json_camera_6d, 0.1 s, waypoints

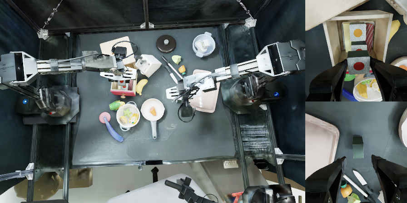R 136 -23 935, 0 23 97, -100 8 -2, 41. L -147 -98 908, 0 15 99, 100 9 -1, 36. Camera 981, -1 -23 -97
{"right": {"position": [0.136, -0.023, 0.935], "rotation": [0.080, 0.971, -0.225, -0.997, 0.078, -0.018], "gripper": 0.041}, "left": {"position": [-0.147, -0.098, 0.908], "rotation": [0.088, -0.985, 0.149, 0.996, 0.087, -0.013], "gripper": 0.036}}

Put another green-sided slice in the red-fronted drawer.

{"right": {"position": [0.136, -0.020, 0.938], "rotation": [0.099, 0.970, -0.223, -0.995, 0.096, -0.023], "gripper": 0.042}, "left": {"position": [-0.147, -0.095, 0.914], "rotation": [0.089, -0.985, 0.151, 0.996, 0.088, -0.012], "gripper": 0.001}}
